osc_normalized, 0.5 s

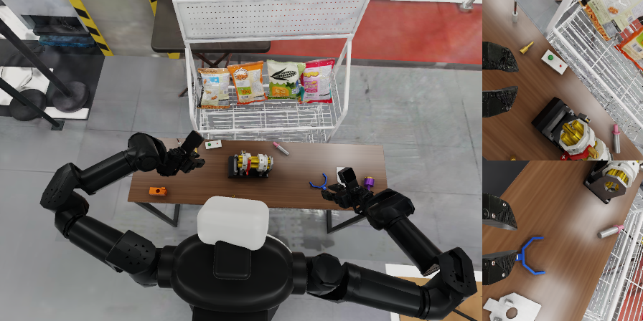R 338 -364 113, 41 32 -86, 56 -83 -5, 30. L 426 175 188, 40 -23 -89, -66 -74 -10, 20. Camera 4 -26 1327, 35 2 -94, 5 -100 -1

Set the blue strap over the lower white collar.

[0.029, -0.131, -0.146, -0.052, -0.005, 0.039, 0.38, 0.000, 0.000, 0.000, 0.000, 0.000, 0.000, 0.60]
